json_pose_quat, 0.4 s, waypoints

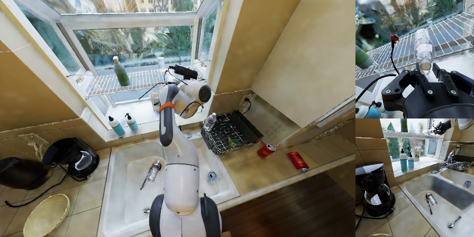R 910 -114 356, 90 24 -36, 8 -91 -40, 39. Camera 275 -27 723, 66 -12 -74, -19 -98 0
{"arm": {"position": [0.910, -0.114, 0.356], "rotation": [0.195, -0.822, 0.076, -0.529], "gripper": 0.039}}

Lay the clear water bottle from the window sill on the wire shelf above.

{"arm": {"position": [0.891, -0.115, 0.362], "gripper": 0.088}}
